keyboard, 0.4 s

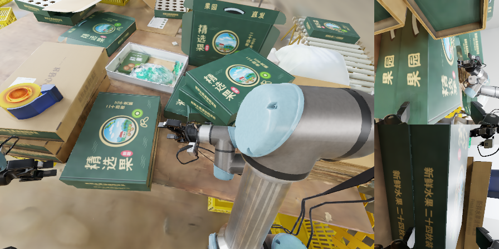R -54 626 409, -90 35 28, -36 -93 -1, 88. L -410 611 223, 89 35 28, 37 -93 -2, 87. Camera 767, 6 81 58, 100 -8 0

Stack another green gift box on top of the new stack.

R> d12 r5 s2 e1 x1 L> d4 r16 w8
